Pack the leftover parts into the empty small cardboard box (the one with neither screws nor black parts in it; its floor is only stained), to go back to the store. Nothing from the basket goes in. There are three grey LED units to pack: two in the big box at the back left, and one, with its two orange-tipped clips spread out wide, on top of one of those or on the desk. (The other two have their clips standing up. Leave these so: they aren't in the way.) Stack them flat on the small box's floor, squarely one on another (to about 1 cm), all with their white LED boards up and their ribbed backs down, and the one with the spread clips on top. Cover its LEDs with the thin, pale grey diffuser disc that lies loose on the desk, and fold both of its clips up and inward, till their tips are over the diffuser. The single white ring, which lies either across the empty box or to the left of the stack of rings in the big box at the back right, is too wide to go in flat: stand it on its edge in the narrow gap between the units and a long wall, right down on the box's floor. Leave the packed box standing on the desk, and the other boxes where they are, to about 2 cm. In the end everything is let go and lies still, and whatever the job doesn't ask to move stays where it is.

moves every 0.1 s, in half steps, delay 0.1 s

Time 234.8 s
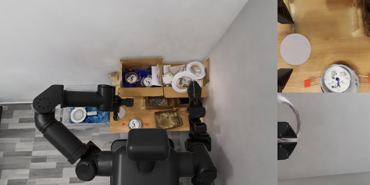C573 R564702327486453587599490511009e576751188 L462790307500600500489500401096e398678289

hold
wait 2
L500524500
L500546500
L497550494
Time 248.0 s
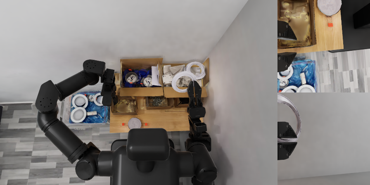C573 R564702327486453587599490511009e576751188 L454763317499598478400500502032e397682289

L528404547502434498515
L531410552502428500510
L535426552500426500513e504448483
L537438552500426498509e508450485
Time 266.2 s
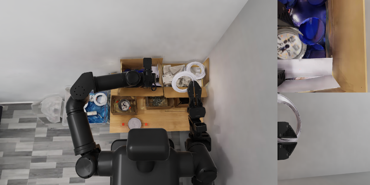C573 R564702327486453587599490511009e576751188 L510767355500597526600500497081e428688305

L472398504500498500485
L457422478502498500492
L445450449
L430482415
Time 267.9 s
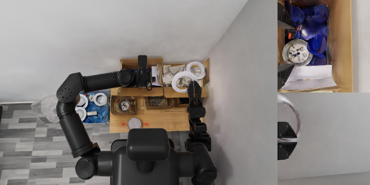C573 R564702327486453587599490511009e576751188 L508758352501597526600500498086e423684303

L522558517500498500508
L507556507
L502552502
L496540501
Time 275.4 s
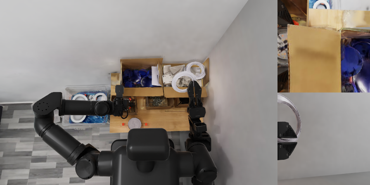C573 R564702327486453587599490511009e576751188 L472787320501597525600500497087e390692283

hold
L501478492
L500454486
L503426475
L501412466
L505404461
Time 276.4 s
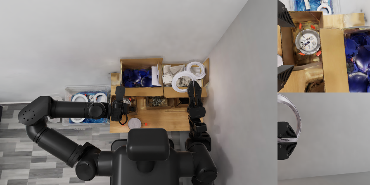C573 R564702327486453587599490511009e576751188 L479763305501598519597503475076e392680282

L584496467486570514480e607444573
L582498467486570514472
L586500464485568512480
L586522462486568514472
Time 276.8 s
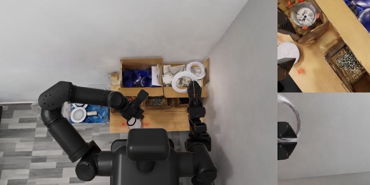C573 R564702327486453587599490511009e576751188 L494763297499600509575507435050e412673295

L586542462486568514481
L578570463483562512476
L572586466485556510484
L557578470487544510484
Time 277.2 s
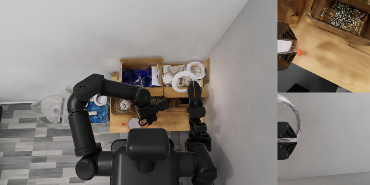C573 R564702327486453587599490511009e576751188 L511776289491600501531503405018e442680305

L547564474489534508490
L525534489496516503494
L512514486
hold
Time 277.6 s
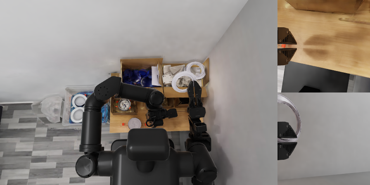C573 R564702327486453587599490511009e576751188 L517784286488599498517500401008e454693307

hold
hold
L500526498
L499550496
L489548493
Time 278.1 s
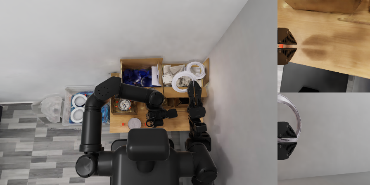C573 R564702327486453587599490511009e576751188 L517788286489599499517501401007e454696307

L481534494
L477510497
L477492495
L480482501e478498501
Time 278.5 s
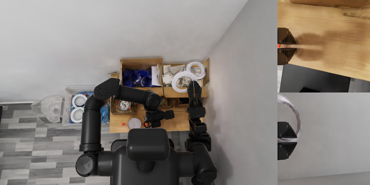C573 R564702327486453587599490511009e576751188 L513791285488599498517500401007e450700307

L482478502e478496501
L478478499
L470476500
L464480503
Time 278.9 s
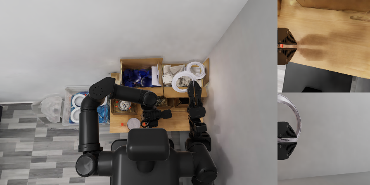C573 R564702327486453587599490511009e576751188 L508787285488599498517500402007e445698307

L464486501
L464490501
L464492501
L480468501
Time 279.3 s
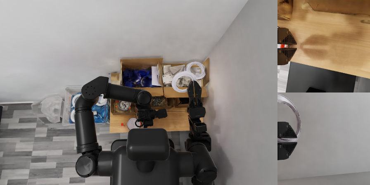C573 R564702327486453587599490511009e576751188 L501784286488599498517500402007e438695307

L496442501500502498500
L456458504502510484500
L408486504503516473500
L386500493500518472500e320566435
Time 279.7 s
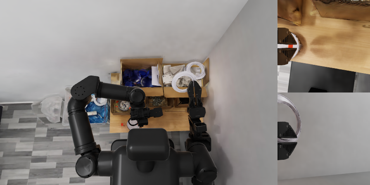C573 R564702327486453587599490511009e576751188 L491777287498600500512500401007e423695302

L392498490500518470500e330566408
L392500494502516469500
L392506494502516471500
L404522495503514479500e349488318
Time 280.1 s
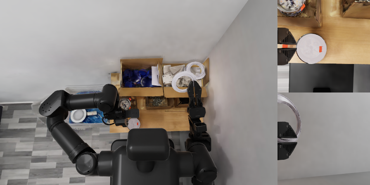C573 R564702327486453587599490511009e576751188 L474779287515599499503499400007e393704285

L398536491502512486500e366478316
L415526483501514492500e402478352
L438512474499514496500e435484394
L464504473498512498500e465492436
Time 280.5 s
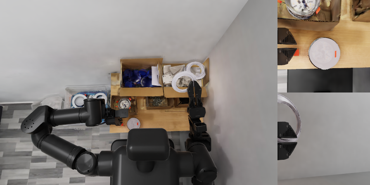C573 R564702327486453587599490511009e576751188 L464783289521598501501501400007e380703270

L491502479
hold
hold
hold
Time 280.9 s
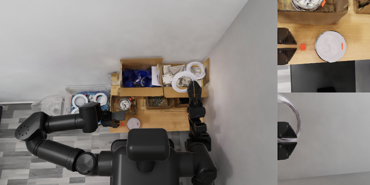C573 R564702327486453587599490511009e576751188 L461784286521598499497500400007e376703262

hold
L496528499
L491554495
L500550486
L513532488
L522506497
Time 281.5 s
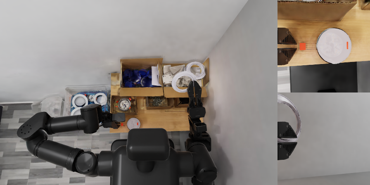C573 R564702327486453587599490511009e576751188 L462792285521598499497500400007e377705263

L520490501
L523478505e519488540
L525474505e522482541
L530476510
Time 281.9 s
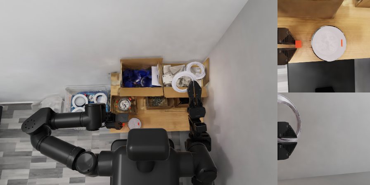C573 R564702327486453587599490511009e576751188 L467788284521598498497499400007e381705270

L536480511
L540482509
L539486507e539484551
L519466506500494500500e518460528
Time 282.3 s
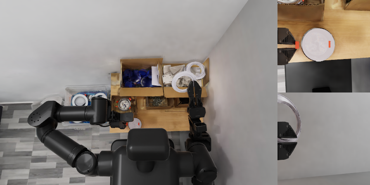C573 R564702327486453587599490511009e576751188 L475785284521598499497499400007e386703278

L493444509500488502500
L500464516502460502520
L516492516502434502520
L521512509497418504533e507478507
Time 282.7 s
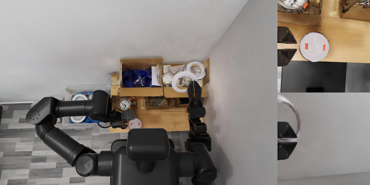C573 R564702327486453587599490511009e576751188 L476778285522598503517499402022e388698281

L517516508495410507524e503486504
L511518507495410509533
L514518496495420507523
L521516491494426503532
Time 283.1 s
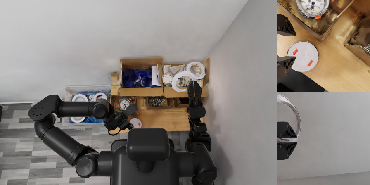C573 R564702327486453587599490511009e576751188 L480780287514598512567499426052e388698282

L523514489494426503523
L522514487494426503532
L524514485494428501523e554536545
L522512485494442501525e559522549
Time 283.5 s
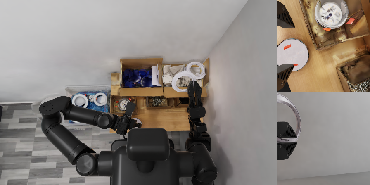C573 R564702327486453587599490511009e576751188 L486782287504599515598499480092e395706287

L515510490496454503516
L509506493498476500509
L505504491498494498500e511498509
Le503490504
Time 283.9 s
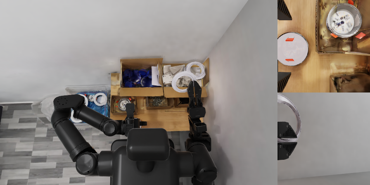C573 R564702327486453587599490511009e576751188 L488783286500599514600500500108e402710292

hold
hold
hold
L508516501
L516530502
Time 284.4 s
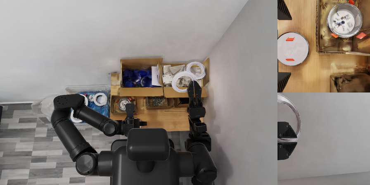C573 R564702327486453587599490511009e576751188 L488784286501599514600499499108e404709294

L510538501e531492520
L500538500e525480521
L492510503501498504480
L496484499500498502480
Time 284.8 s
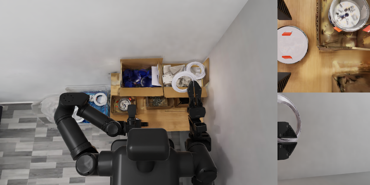C573 R564702327486453587599490511009e576751188 L489790286500599513600500500105e408707297

L502474500500500500463e514460512
L502480498500500500472e516452516
L501484504504500499467
L500490500502500500478
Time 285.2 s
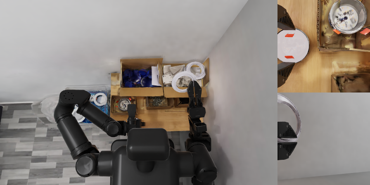C573 R564702327486453587599490511009e576751188 L490786285500599514600500501065e410701299

L500496500500500500488e511470507
Le515462510
L499502504502502500521
L499508504500500500521
